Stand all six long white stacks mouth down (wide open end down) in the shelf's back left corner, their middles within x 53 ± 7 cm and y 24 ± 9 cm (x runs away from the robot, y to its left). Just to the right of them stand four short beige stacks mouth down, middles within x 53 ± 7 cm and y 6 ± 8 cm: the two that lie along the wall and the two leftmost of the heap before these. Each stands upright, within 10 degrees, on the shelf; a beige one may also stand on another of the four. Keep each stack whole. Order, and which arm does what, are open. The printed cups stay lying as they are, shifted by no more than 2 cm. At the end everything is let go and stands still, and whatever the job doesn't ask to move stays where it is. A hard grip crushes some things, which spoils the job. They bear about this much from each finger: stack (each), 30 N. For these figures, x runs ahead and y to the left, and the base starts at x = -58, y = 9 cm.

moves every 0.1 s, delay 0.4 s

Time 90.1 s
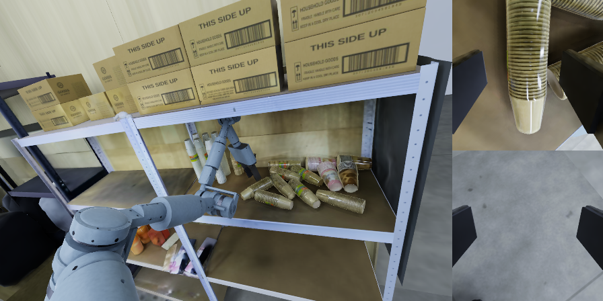C525 R655732225546582533562497421088e553659141 L502639446525597493546482413062e454609383 E555532

L503522498
L503517498
L502508499500500500495
L500502499500500500495
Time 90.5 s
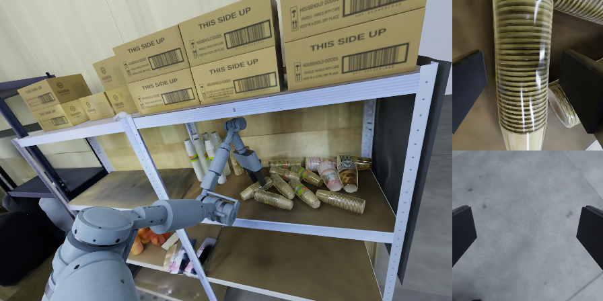C525 R655732225546582533562497421088e553659141 L506649445525597493546482413062e453613381 E555532

L500500500500500500494
L500500500500500500494
L500500500500500500495
hold
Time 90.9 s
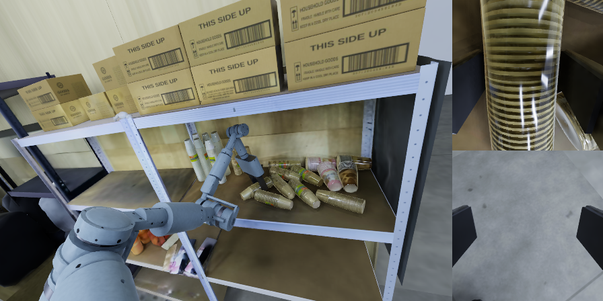C525 R655732225546582533562497421088e553659141 L506653444524597492547482414058e452615380 E555532

hold
hold
hold
L500500500500500500495
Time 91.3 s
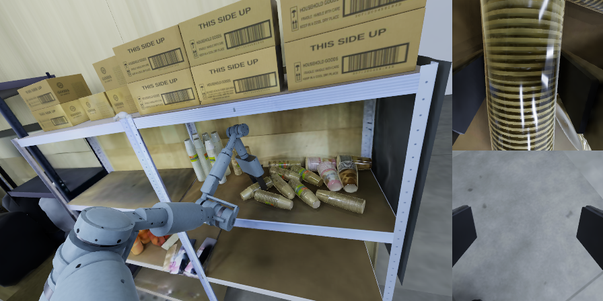C525 R655732225546582533562497421088e553659141 L506653444524597492547482414051e452615380 E555532

L500500500500500500495
L500500500500500500494
L500500500500500500494e495499503
L500500500500500500494e495499503
L499501500500500500494
L501500500500500500495
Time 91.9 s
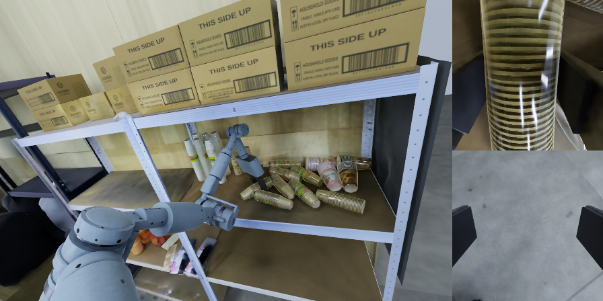C525 R655732225546582533562497421088e553659141 L506653444524597492547482414047e452615380 E555532

L500500500500500500507
L498492502502503502500
L495485505505505504500
L489486512512512508500
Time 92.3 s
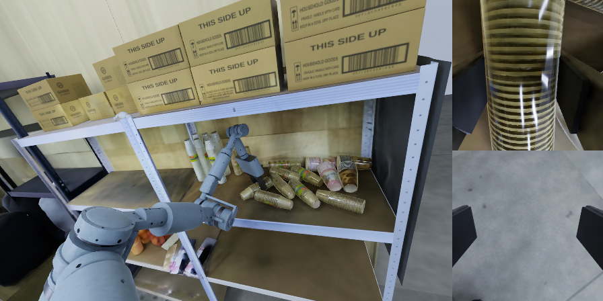C525 R655732225546582533562497421088e553659141 L506653445524597493547482414045e451615381 E555532

L485489517517518512500
L483491517519520514500
L484493517519521516500
L485495516519522517500
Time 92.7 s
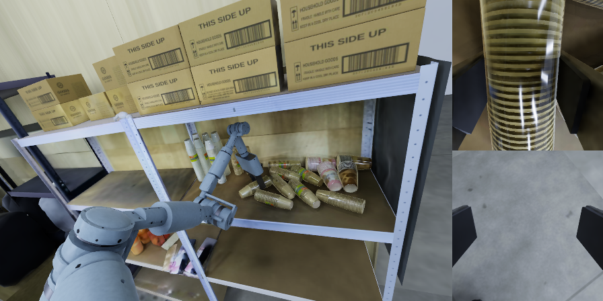C525 R655732225546582533562497421088e553659141 L504649447517598499539492408045e449614382 E554532

L486495516519522517500e471499506
L486496515518521517500e469499506
L485495515518521517500
L486496514518522518500
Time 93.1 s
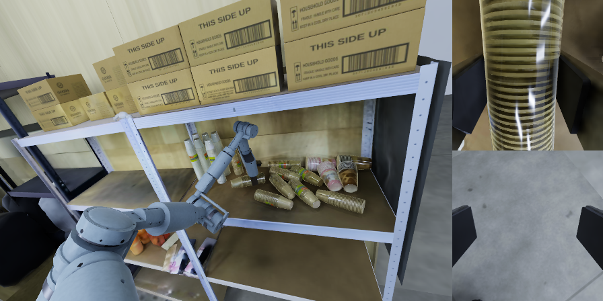C525 R655731225546582533562497421088e553659141 L497646454498597525507525403045e441613385 E554532

L486497513518522519500
L486496513518521519500
L486496514517520519500
L486497514517520520500
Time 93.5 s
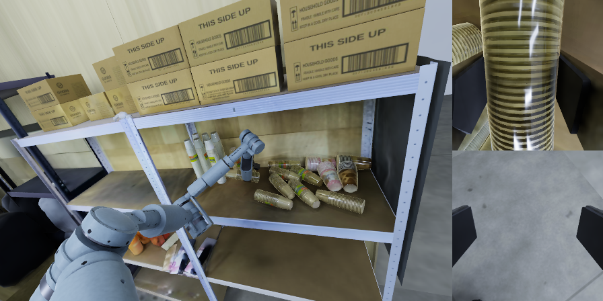C525 R655731225546582533562497421088e553659141 L491643461487584552468546417045e429612386 E554532

L485498513517520521500
L484499512517520521500
L484500513517520521500
L483502513516519522500
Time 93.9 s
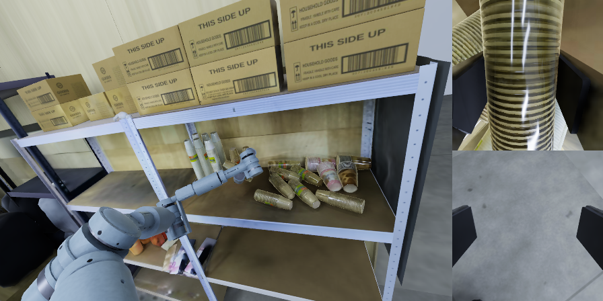C525 R655731225546582533562497421088e553659141 L486640468486563576432550446045e413609387 E554532

L483503513516519523500
L484504513515518522500
L484505513514516520500
L487505511511512516500
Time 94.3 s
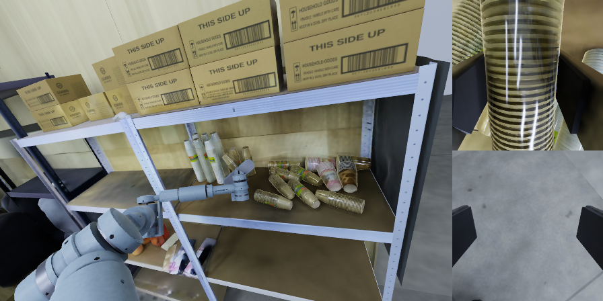C525 R655731226546582533562497421088e553659141 L479639474495538592408535481045e398599388 E554532

L490505509508509513500
L495503504504505506500
L497502501
L498502500
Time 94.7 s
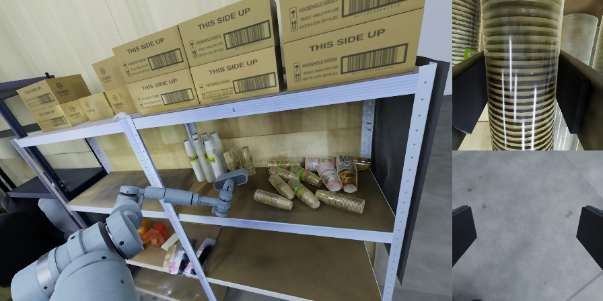C525 R655731226546582533562497421088e553659141 L474639479510520598401507509045e389589388 E554532

L499502500
L499502499
hold
L500505501500500502500
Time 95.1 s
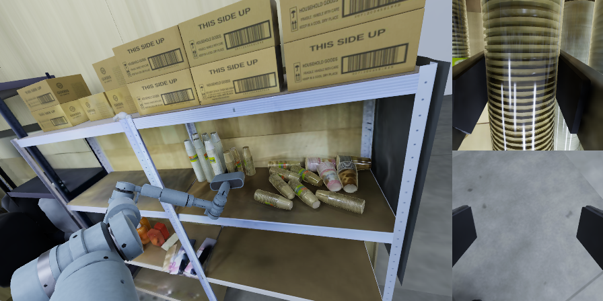C525 R655731226546582533562497421088e553659141 L473640481513517598401502513045e387586388 E554532

L500508503
L500510502500500502500
L500510500
L500506500500500500516
L500502500500500500516
L500500500500500500506
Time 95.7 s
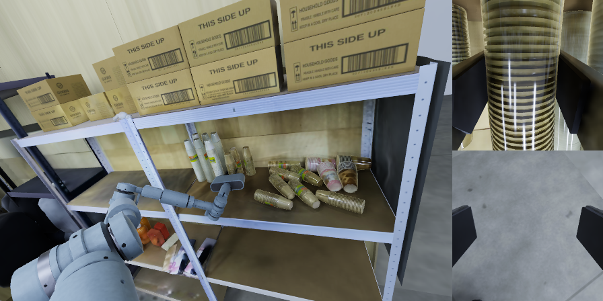C525 R655731226546582533562497421088e553659141 L473643481513517598401499513045e387587388 E554532

hold
hold
hold
hold
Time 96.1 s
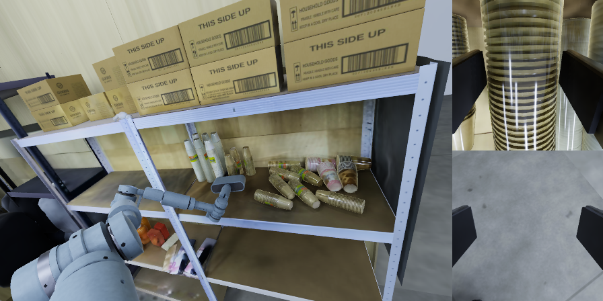C525 R655731226546582533562497421088e553659141 L473644481513517598401499513061e387588388 E554532

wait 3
L497498487
L495496475
L501495468495495494500
L507495466491490487500
L523494474488487481500
L534493483485485478500
L546491492484486476500
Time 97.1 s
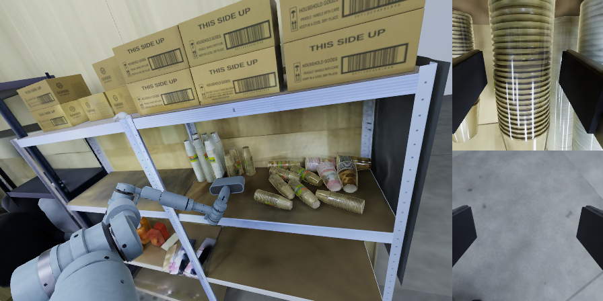C525 R655731226546582533562497421088e553659141 L471643473510519598400502510061e388590387 E554532

L552489499484487475500
L556488503483488475500
L558487505483488476500
L558486506483487476500
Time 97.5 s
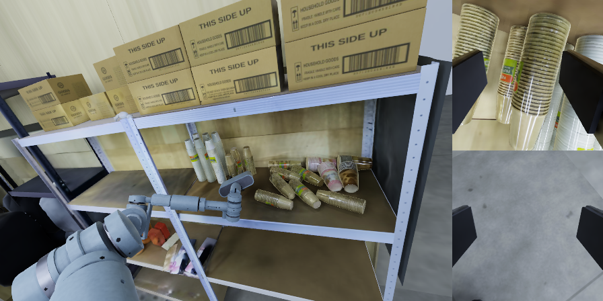C525 R655731226546582533562497421088e553659141 L484640465499537593406532486061e400603386 E554532

L559487505482488476500
L559489505481488477500
L558490504481488477500
L555495503483488478500
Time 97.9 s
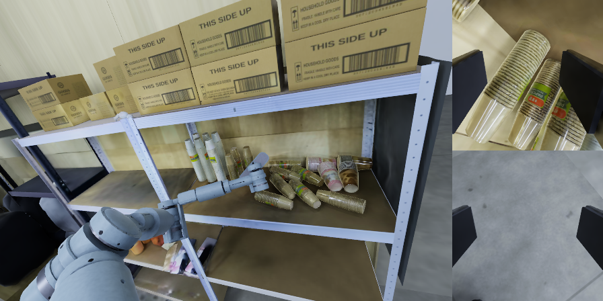C525 R655732225546582533562497421088e553659140 L507637467499559581427555459061e425612386 E554532

L551500502484489480500
L540505500487492485500
L531507500490494489500e530493491
L515505500495497495495e517498494
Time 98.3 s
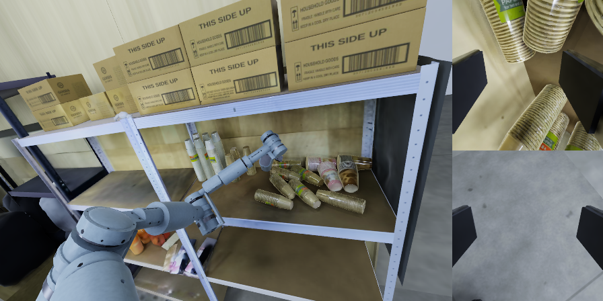C525 R655732225546582533562497421088e553659140 L530634470509577563457560433061e450609386 E555532

L505501499499499499495
L501500500500500500494
L500500500500500500494
hold
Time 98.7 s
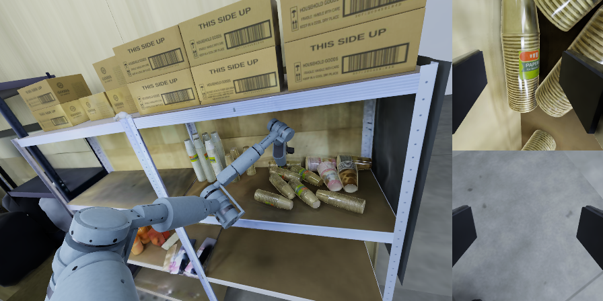C525 R655732225546582533561497421088e553659140 L544637469518584552473555421059e462605384 E555532

hold
hold
hold
hold
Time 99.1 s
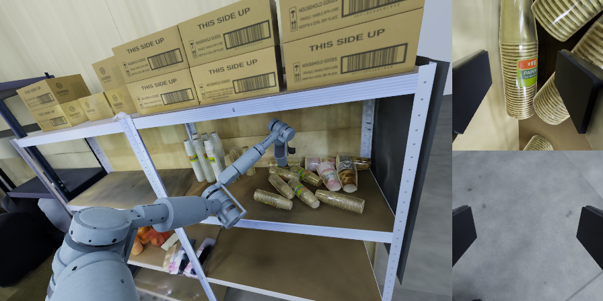C525 R655732225546582533562497421088e553659140 L543637470517583552474555421053e463606383 E555532

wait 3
L502503503501500499500
L503507505503500499500
L503512508504499499500
L504515509504499499500
L503516510
L503516510501500500500
L503514511
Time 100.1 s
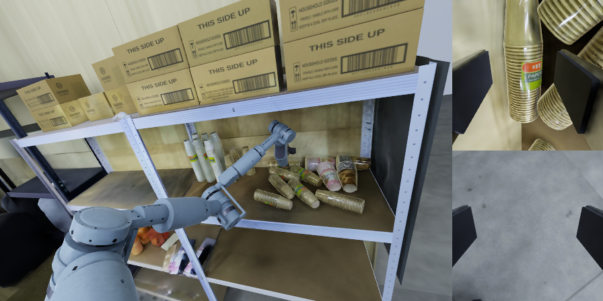C525 R655732225546582533562497421088e553659140 L544639472518581556475559423052e463607383 E555532

L503515510
L503512508
L502509507
L501504504500500500495
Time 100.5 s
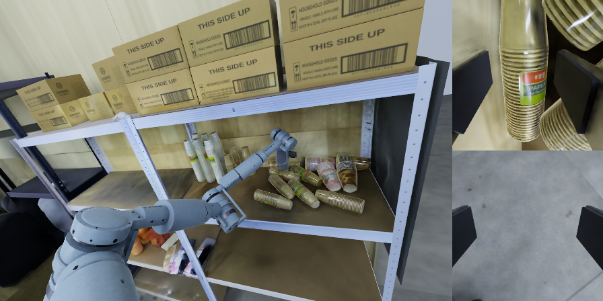C525 R655732225546582533562497421088e553659140 L545646476518580558476560424052e463608382 E555532

L500501500500500500495e503504496
L500501500500500500494e503504496
L501501500500500500494
L500500500500500500494
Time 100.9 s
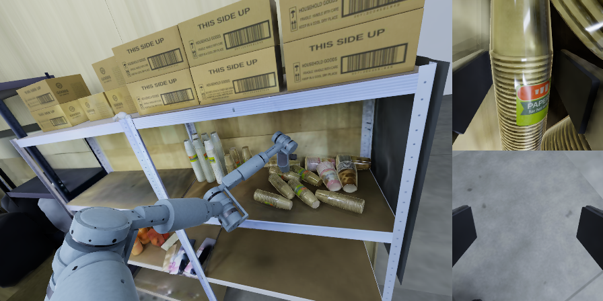C525 R655732225546582533562497421088e553659140 L546650479518579558476561424050e465607382 E555532

L500500500500500500494
L500500500500500500494
L500500500500500500495
L500500500500500500495
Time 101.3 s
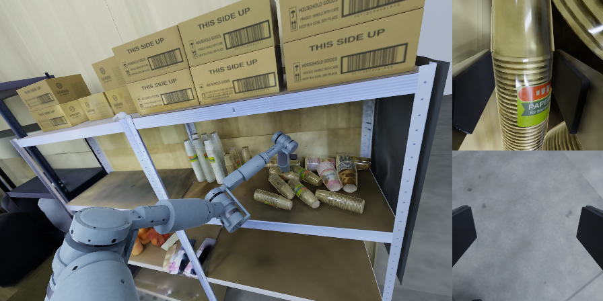C525 R655732225546582533562497421088e553659140 L547650479518579558476561424044e466608381 E555532

L500500500500500500507
L498487498501500499500
L496474496502500497500
L489461494505498490500
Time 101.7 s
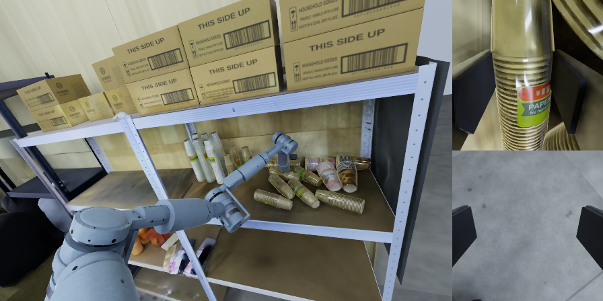C525 R655732225546582533562497421088e553659140 L547650479518579558476561424043e465608381 E555532

L482452492507496483500
L474463490507492477500
L469473489506489472500
L466488487503489471500
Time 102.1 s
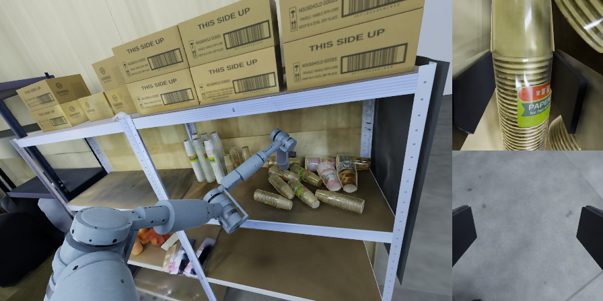C525 R655732225546582533561497421088e553659140 L546639477523576561481565427043e460612380 E555532

L467494488502489470500
L466501488501489470500
L465503488500490470500
L462504489499491470500
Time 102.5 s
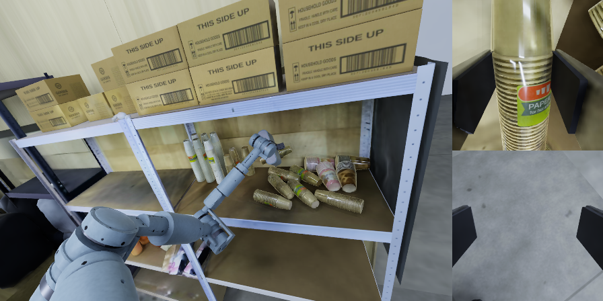C525 R655732225546582533562497421088e553659140 L533625474539556573519572433043e445629371 E554532

L459504491499491470500
L456505494499492470500
L454506496498492469500
L454508501498493471500
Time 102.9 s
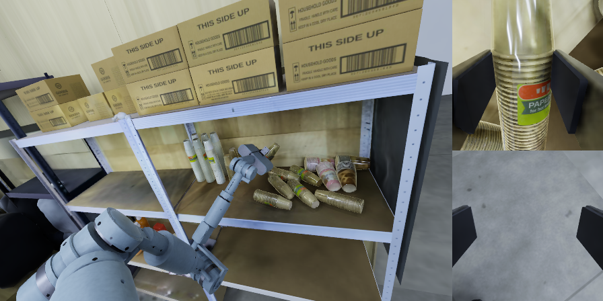C525 R655732225546582533562497421088e553659140 L520623469549534580559555441044e436646350 E554532

L456510505498495472500
L464511509497496479500
L473513511497497485500
L486506507499498492500
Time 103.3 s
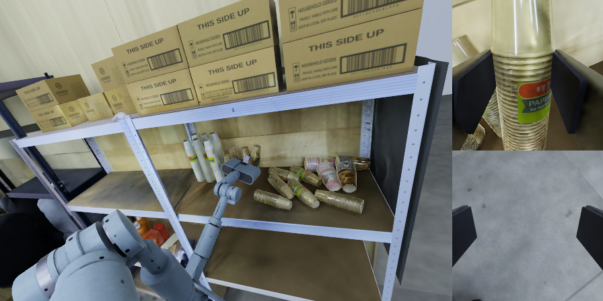C525 R655732225546582533562497421088e553659141 L502623467550510586583522449043e432655330 E554532

L496503501
Le494500502
Le494500502
hold
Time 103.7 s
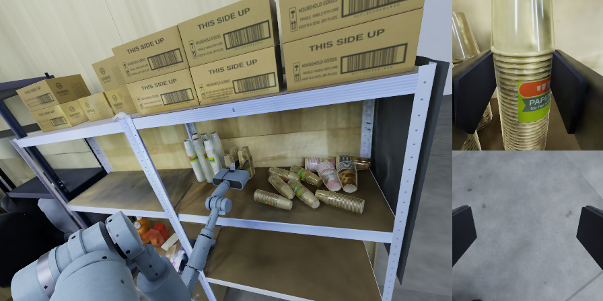C525 R655732225546582533562497421088e553659140 L490627471547501588588500453043e429657323 E554532

hold
hold
hold
L500504500
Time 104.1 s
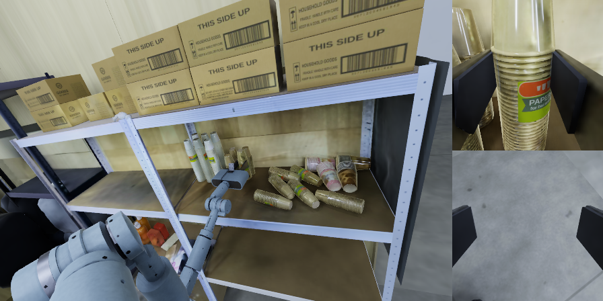C525 R655732225546582533562497421088e553659140 L490627471547501588588500453043e428657323 E554532

L500508500499500500500
L500510500
L500509500
L500505500500500500518
L500502500500500500518
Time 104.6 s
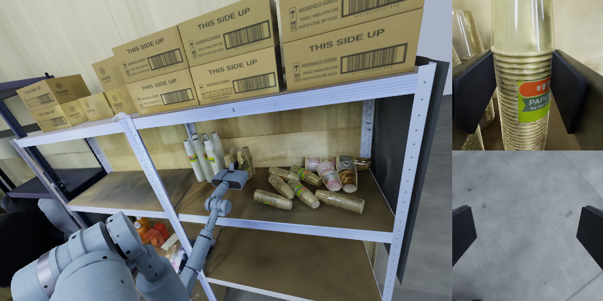C525 R655732225546582533562497421088e553659140 L490628471547501588588500453043e428657322 E554532

L500500500500500500506
hold
hold
hold
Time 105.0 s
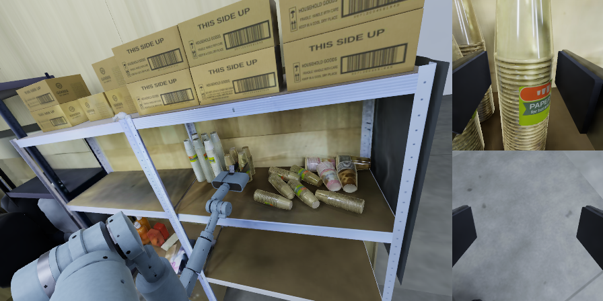C525 R655732225546582533562497421088e553659140 L490630471546501589589500454061e427657322 E554532

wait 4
L496500492
L492500484
L486501476
L483501471
L482502468
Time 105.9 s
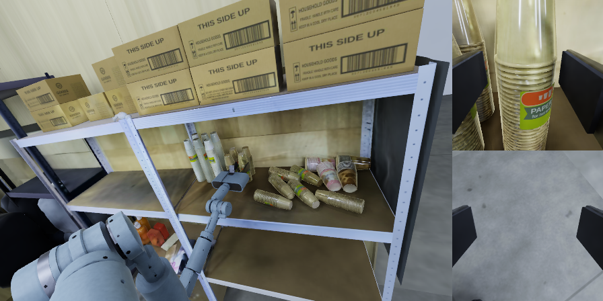C525 R655732225546582533562497421088e553659140 L489631470547502588588500453061e426658320 E554532

L482502468
L485502475e480499477
L489502481e482498483
L495501490
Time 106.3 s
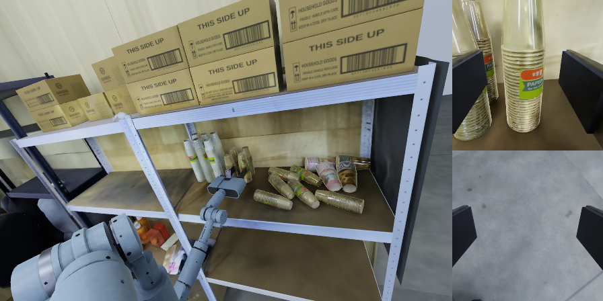C525 R655732225546582533562497421088e553659140 L484630458547501588588500453061e421659310 E554532

L498500497
hold
hold
hold
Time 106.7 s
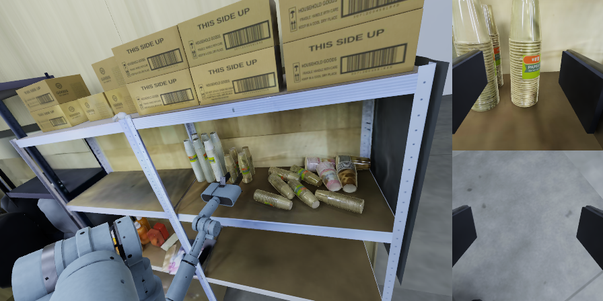C525 R655732225546582533562497421088e553659140 L479631450547502588588499453061e415658302 E554532

hold
hold
hold
hold
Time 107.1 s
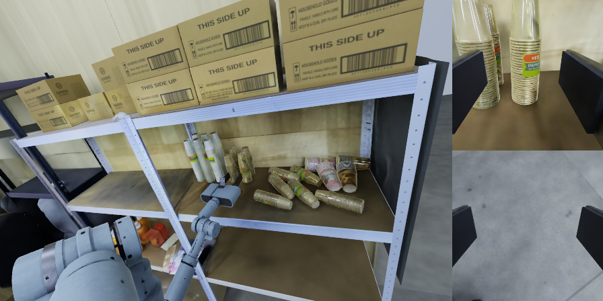C525 R655732225546582533562497421088e553659140 L479631450547502588588499453061e414658302 E554532

hold
hold
hold
hold
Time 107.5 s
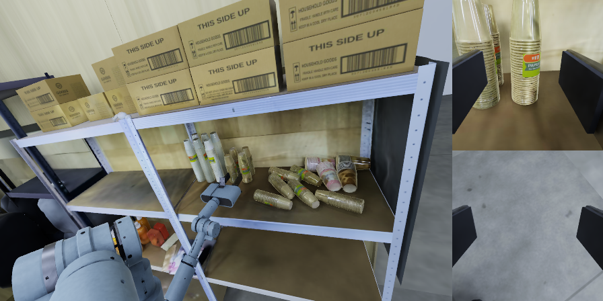C525 R655732225546582533562497421088e553659140 L479631450547502588588499453061e414658302 E554532

hold
hold
hold
hold
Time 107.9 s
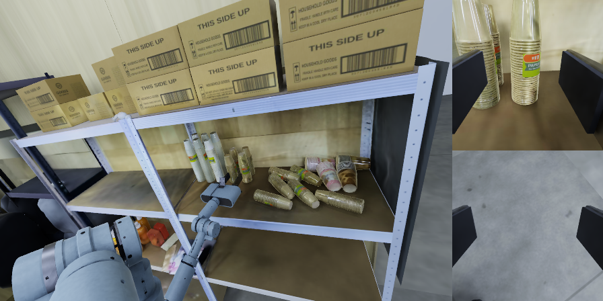C525 R655732225546582533562497421088e553659140 L479631450547502588588499453061e414658302 E554532

done
